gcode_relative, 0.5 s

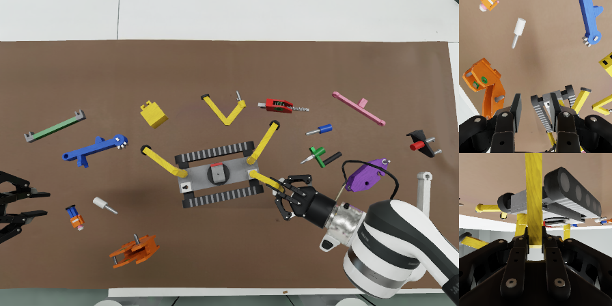R 453 -120 102, 47 76 -46, -85 52 -1, 17. L 416 382 262, 2 -32 -95, 99 -14 7, 34. Camera 462 0 748, 11 0 -99, 0 -100 0

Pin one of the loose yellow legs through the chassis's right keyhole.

T1 G91 G1 X-0.9 Y2.0 Z1.5 A0.1 B-0.1 C-3.0 S0.0
T2 G91 G1 X0.0 Y0.0 Z0.0 A0.0 B0.0 C0.0 S34.5
